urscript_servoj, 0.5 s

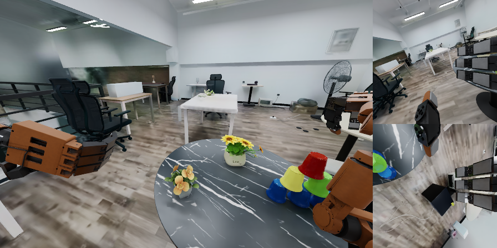R joints 159 -78 -75 -106 -36 76 -16, 548 -651 291, 0 0 -100, 25 97 0, 74, tips -132 -45 138, -176 -128 131, -154 -158 128, -129 -184 115. L joints -136 -39 -102 100 -125 -112 -67, 492 404 242, 94 27 -19, 32 -90 29, 87, tips -133 50 136, -179 148 125, -153 175 125, -127 201 113. Torso joints 299. Base. Camera 75 0 515, 92 1 -38, 1 -100 -1
servoj([2.7827, -1.3633, -1.3103, -1.8439, -0.6356, 1.3221, -0.2733]) # right
rq_move(89) # right
set_thumb([-0.132, -0.045, 0.138]) # right
set_index([-0.176, -0.128, 0.131]) # right
set_middle([-0.154, -0.158, 0.128]) # right
set_ring([-0.129, -0.184, 0.115]) # right
servoj([-2.3786, -0.6798, -1.7789, 1.7505, -2.1901, -1.9470, -1.1736]) # left
rq_move(72) # left
set_thumb([-0.133, 0.050, 0.136]) # left
set_index([-0.179, 0.148, 0.125]) # left
set_middle([-0.153, 0.175, 0.125]) # left
set_ring([-0.127, 0.201, 0.113]) # left
set_torso([0.299])
set_base([0.000, 0.000, 0.0000])

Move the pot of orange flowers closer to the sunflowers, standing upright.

rq_move(92) # right
set_index([-0.175, -0.127, 0.131]) # right
set_middle([-0.153, -0.158, 0.128]) # right
rq_move(73) # left
set_thumb([-0.133, 0.049, 0.136]) # left
set_index([-0.180, 0.148, 0.125]) # left
set_middle([-0.154, 0.176, 0.125]) # left
set_ring([-0.128, 0.201, 0.113]) # left
set_base([0.008, 0.001, -0.0047])
